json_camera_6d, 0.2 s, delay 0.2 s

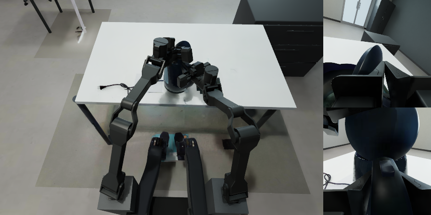R 121 -205 953, -52 -65 56, 85 -46 26, 32. L 102 -278 882, 65 -54 54, 73 24 -64, 0. Camera 900, -1 -53 -85
{"right": {"position": [0.121, -0.205, 0.953], "rotation": [-0.084, -0.610, -0.788, 0.848, -0.459, 0.265], "gripper": 0.032}, "left": {"position": [0.102, -0.278, 0.882], "rotation": [-0.213, -0.808, -0.549, 0.731, 0.241, -0.638], "gripper": 0.000}}

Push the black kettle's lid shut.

{"right": {"position": [0.121, -0.203, 0.956], "rotation": [-0.089, -0.623, -0.777, 0.849, -0.456, 0.268], "gripper": 0.000}, "left": {"position": [0.090, -0.287, 0.904], "rotation": [-0.209, -0.813, -0.544, 0.740, 0.233, -0.631], "gripper": 0.000}}
